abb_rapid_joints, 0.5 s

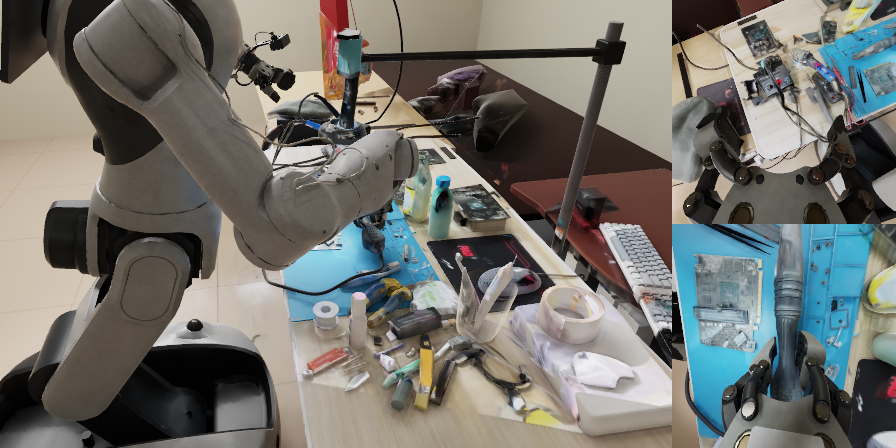R joints -43 -57 27 -92 -45 -39 54, 365 -13 50, -1 55 -84, 100 1 -1, 27. L joints 136 -66 -145 -121 35 -50 -37, 257 450 212, 75 -30 -58, -40 -92 -3, 121. Camera 112 -942 618, 17 84 -51, 98 -20 0
T_ROB_R: MoveAbsJ [-43.0,-57.1,27.4,-92.1,-44.8,-39.4,53.9], vmax, fine, tool0;
T_ROB_R: g_MoveTo 26.7;
T_ROB_L: MoveAbsJ [135.5,-65.9,-145.3,-121.1,34.9,-49.5,-37.3], vmax, fine, tool0;
T_ROB_L: g_MoveTo 120.6;

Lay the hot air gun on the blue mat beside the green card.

T_ROB_R: MoveAbsJ [-53.9,-48.8,30.6,-108.1,-47.1,-15.0,55.7], vmax, fine, tool0;
T_ROB_R: g_MoveTo 0.0;
